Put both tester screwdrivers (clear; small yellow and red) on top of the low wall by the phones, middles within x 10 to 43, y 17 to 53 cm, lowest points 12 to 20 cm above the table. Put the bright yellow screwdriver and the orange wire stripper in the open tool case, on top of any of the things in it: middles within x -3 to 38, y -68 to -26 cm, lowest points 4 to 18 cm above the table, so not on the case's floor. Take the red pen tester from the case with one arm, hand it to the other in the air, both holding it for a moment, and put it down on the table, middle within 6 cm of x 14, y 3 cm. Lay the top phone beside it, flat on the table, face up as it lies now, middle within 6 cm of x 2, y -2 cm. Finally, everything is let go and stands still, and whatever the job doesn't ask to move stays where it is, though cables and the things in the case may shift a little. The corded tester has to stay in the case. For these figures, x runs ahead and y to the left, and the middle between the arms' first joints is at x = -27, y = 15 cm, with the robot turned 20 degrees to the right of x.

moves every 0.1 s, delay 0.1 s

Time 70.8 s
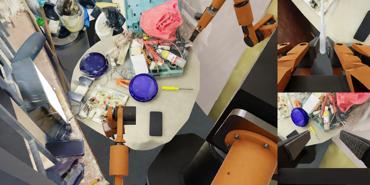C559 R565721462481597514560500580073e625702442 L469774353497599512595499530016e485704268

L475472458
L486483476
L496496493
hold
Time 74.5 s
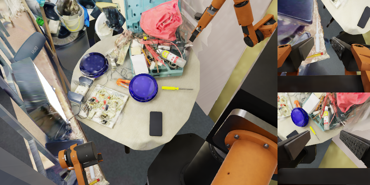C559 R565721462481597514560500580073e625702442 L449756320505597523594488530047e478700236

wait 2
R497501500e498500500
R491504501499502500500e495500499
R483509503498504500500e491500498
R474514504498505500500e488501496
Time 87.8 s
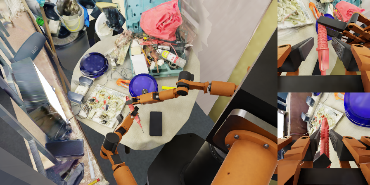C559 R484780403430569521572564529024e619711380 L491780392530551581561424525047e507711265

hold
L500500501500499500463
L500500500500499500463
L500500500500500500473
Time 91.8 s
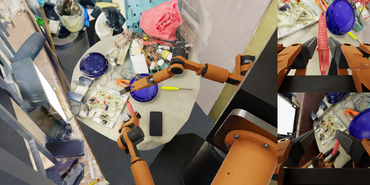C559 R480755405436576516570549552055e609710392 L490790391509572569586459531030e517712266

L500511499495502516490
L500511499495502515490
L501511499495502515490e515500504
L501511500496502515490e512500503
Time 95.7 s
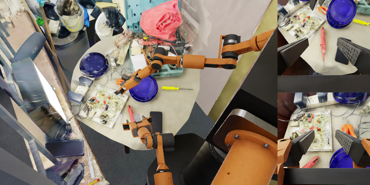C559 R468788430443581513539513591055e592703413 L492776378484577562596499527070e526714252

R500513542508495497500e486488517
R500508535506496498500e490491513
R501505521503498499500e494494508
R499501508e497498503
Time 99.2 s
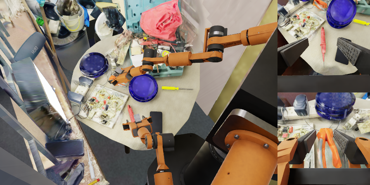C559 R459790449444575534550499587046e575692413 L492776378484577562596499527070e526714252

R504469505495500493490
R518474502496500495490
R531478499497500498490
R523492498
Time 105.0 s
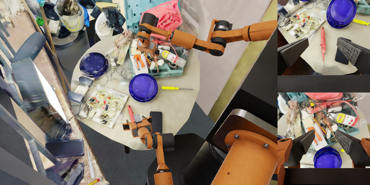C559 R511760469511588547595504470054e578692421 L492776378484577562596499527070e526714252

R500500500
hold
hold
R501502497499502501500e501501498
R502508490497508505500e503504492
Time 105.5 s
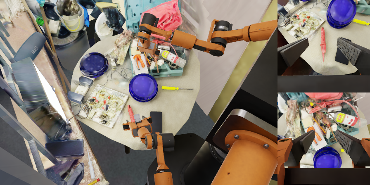C559 R512760469511588546595504469054e579693421 L492776378484577562596499527070e526714252

R504516481494515509500e506507485
R508523474491522511500e508510479
R514529470489529512500e510511473
R520533468489534512500e512512470
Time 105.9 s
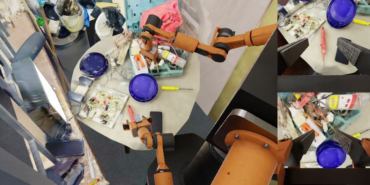C559 R515768460510593534581512443054e581696414 L492776378484577562596499527070e526714252

R526537467489537510500e515512469
R532538469489538507500e514510470
R538539471489538505500e515508470
R540537473491535502500e514507473
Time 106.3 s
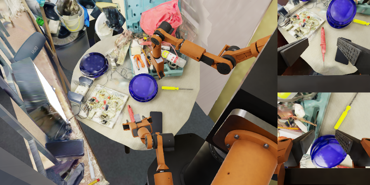C559 R526783447510599513535509407054e586700402 L492776378484577562596499527070e526714252

R537531476493530500500e512505479
R530524482495523499500e509503484
R519515489497513499500e505502491
R507506495499504499500e502501496
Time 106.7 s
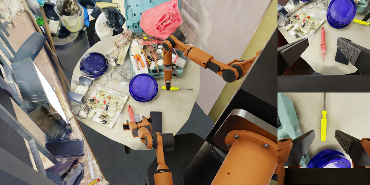C559 R540795438512599499495500400054e591702393 L492776378484577562596499527070e526714252

R501501499
hold
hold
hold
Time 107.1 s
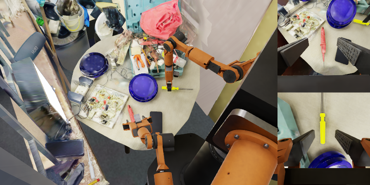C559 R541795438513599499493500400054e591702393 L492776378484577562596499527070e526714252

R500503503
R500507506
R499509506
R499511505e505503513
R499511503499500501500e507504513
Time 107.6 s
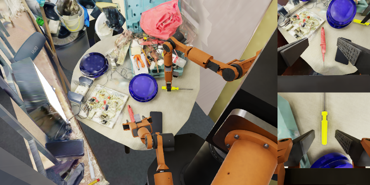C559 R541799439513599499493500400054e591702395 L492776378484577562596499527070e526714252

R501511502
R501508501
R500505500
R499502500500500500495
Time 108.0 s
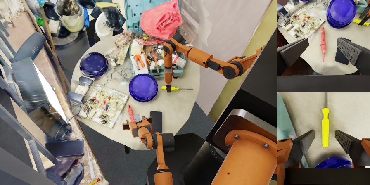C559 R541802440512599498493499400054e593703398 L492776378484577562596499527070e526714252

R500501500500500500495
R500500501500500500491
R500500500500500500491
R500500500500500500491
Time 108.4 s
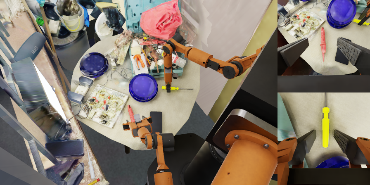C559 R541803440512599498493499400045e593703399 L492776378484577562596499527070e526714252

R500500500500500500491
R500500500500500500491
R500500500500500500491
R500500500500500500491
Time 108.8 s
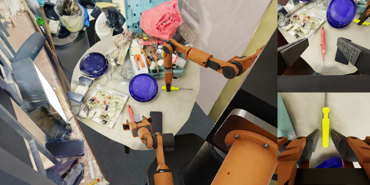C559 R541803440512599498493499400031e593703399 L492776378484577562596499527070e526714252

R500500500500500500491
R500500500500500500491
R500500500500500500491
R500500500500500500492
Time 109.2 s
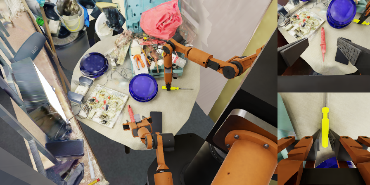C559 R541803440512599498493499400018e593703399 L492776378484577562596499527070e526714252

R500500500500500500493
R500500500500500500495
R500500500500500500495
R500491500500500500505
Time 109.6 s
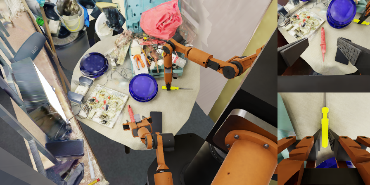C559 R541803440512599498493499400016e593703399 L492776378484577562596499527070e526714252

R500482500
R499471504501492500500e506504502
R498463506500483500500e507504506
R495456512500481500500
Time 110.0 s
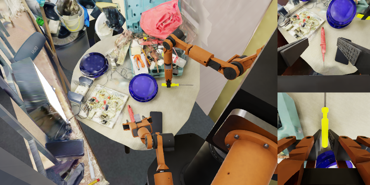C559 R540793441512599499502499400016e593703399 L492776378484577562596499527070e526714252

R494450518501482500500
R492449519500482500500
R493448520500481500500
R492447521501482501500e493494527
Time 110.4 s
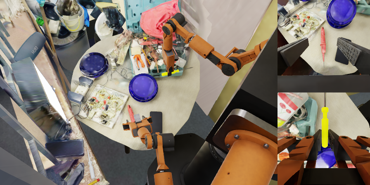C559 R538773448512599502531498405016e592702404 L492776378484577562596499527070e526714252

R493449520500482501500e491492529
R496470513500489500500
R499494503
R500501500
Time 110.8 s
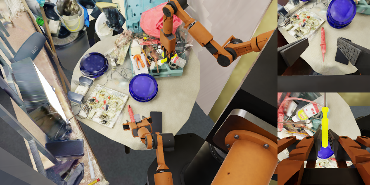C559 R535756455510599505549500413016e589700413 L492776378484577562596499527070e526714252

hold
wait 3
R499500500500499500500e500500500
R496502502500495500500e499499501
R491505505500489500500e499499504
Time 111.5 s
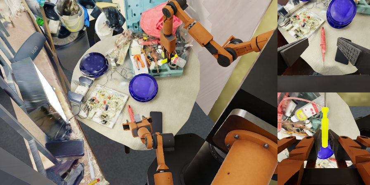C559 R536757455511599505551499414016e589700413 L492776378484577562596499527070e526714252

R487508507500484501500e498498506
R484510508500480501500e497497507
R482512509500478501500e496496509
R480513511500475501500e495495510
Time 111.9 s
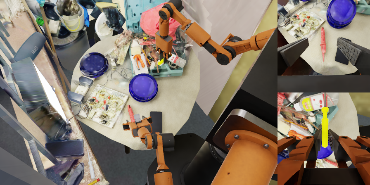C559 R530761457508599507572499430016e588699415 L492776378484577562596499527070e526714252

R479514511500473500500e495494511
R480515510500473500500e494494512
R480515512500473500500e495494511
R481515511501473500500e495494511
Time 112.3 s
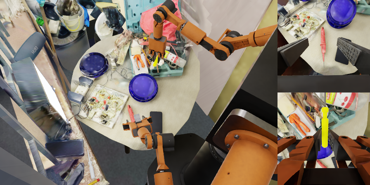C559 R521767462504600509594499466016e586697420 L492776378484577562596499527070e526714252

R482514511501474501500e496495511
R485514510500477500500e496495510
R488512509501480500500e496494509
R489510508501482500500e497496508
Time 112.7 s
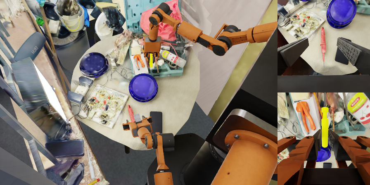C559 R514773466500599511600500503016e584694424 L492776378484577562596499527070e526714252

R492509507501485500500e497496507
R494506506501490500500e498497505
R497503503500495500500e499498503
Re499499501
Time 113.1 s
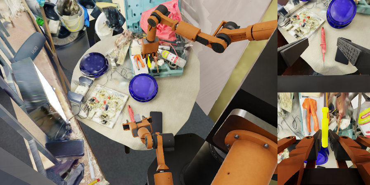C559 R511777468498599511597499522016e583693427 L492776378484577562596499527070e526714252

hold
hold
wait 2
R501506500
R501511500500499500500
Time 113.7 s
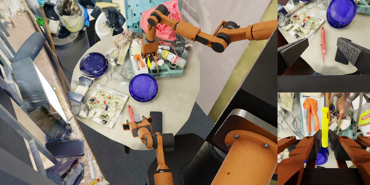C559 R511777468498599511597500523016e583693427 L492776378484577562596499527070e526714252

R501512500
R500511500
R500507500
R500506500
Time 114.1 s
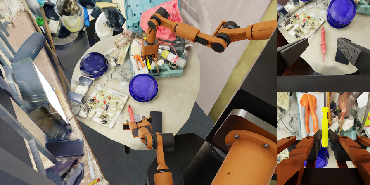C559 R511782469498599511597499524016e583693427 L492776378484577562596499527070e526714252

R500508500
R500508500
R500504499
R500504500
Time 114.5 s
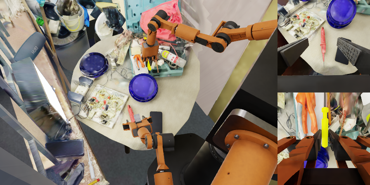C559 R511785469498599511597499524016e583693427 L492776378484577562596499527070e526714252

R499506500
R499506499
R499503500
R498501499
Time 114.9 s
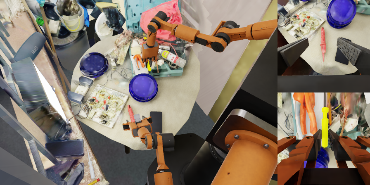C559 R511787469498599511597499524016e582692427 L492776378484577562596499527070e526714252

R496500499
R496501499
R496501499
R496500499
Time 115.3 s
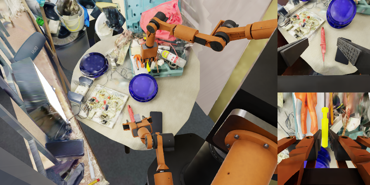C559 R510787468498599511597500524016e581692427 L492776378484577562596499527070e526714252

R497500499
R498500499
R498500499
R498500499
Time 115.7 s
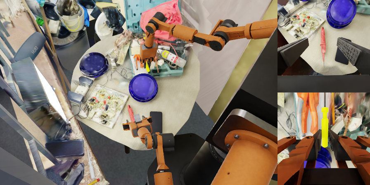C559 R509787468498599511597499524016e580691427 L492776378484577562596499527070e526714252

R498500500
R497500500
R497499499
R497499499
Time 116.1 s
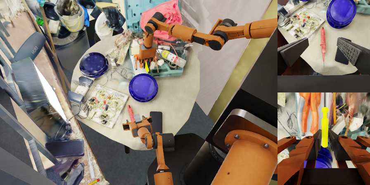C559 R508787468498599511597499524016e579690427 L492776378484577562596499527070e526714252

R498500499
R498500500
R498500500
R498500500
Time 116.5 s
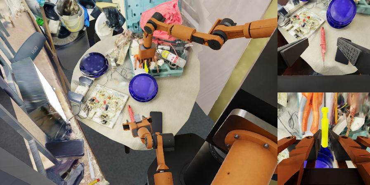C559 R507787467498599511597500524016e578689427 L492776378484577562596499527070e526714252

hold
hold
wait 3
R499501500
hold
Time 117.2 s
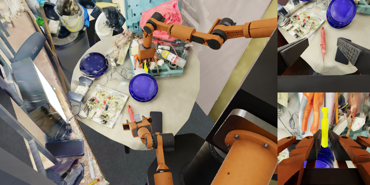C559 R507787467498599511597500524016e578689428 L492776378484577562596499527070e526714252

R500501500500500500514
R500501499500500500510
R500500500500500500508
hold
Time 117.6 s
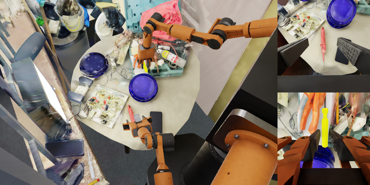C559 R506788467498599511597500524025e578689428 L492776378484577562596499527070e526714252

hold
hold
R500488499
R500475500
R503463491500500500540
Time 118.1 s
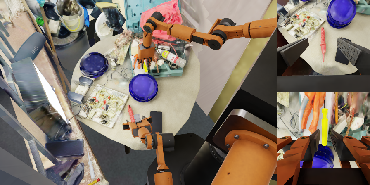C559 R506784467498599511597500524025e578690427 L492776378484577562596499527070e526714252

R505456481500500500540
R503457482501500500537
R504460485500500500518
R502479493500500500507
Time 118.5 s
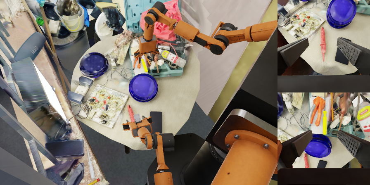C559 R507766461498599512597500524068e580692423 L492776378484577562596499527070e526714252

R500495498
hold
hold
hold
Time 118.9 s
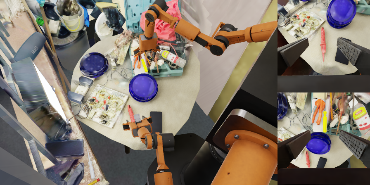C559 R507762460497599512597500524071e580693423 L492776378484577562596499527070e526714252

hold
hold
hold
hold
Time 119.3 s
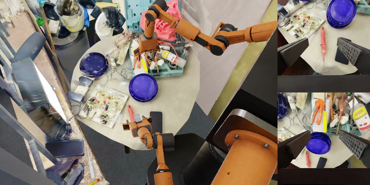C559 R507762460497599512597500524071e580693423 L492776378484577562596499527070e526714252

hold
hold
hold
hold
